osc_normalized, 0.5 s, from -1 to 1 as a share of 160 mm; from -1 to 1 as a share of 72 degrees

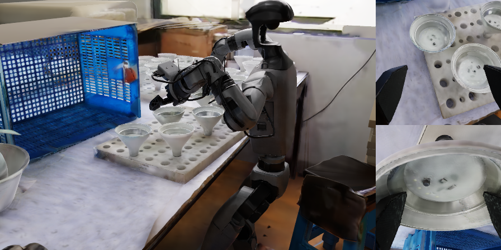R 333 -248 118, 27 11 -96, -41 91 -2, 78. L 232 274 243, 73 -34 -60, -38 -92 5, 82. Camera -302 1205 590, 41 -84 -36, -90 -44 0

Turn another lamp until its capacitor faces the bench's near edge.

[0.010, 0.000, 0.001, -0.008, -0.002, -0.366, -1.00, 0.000, 0.000, 0.000, 0.000, 0.000, 0.000, -1.00]
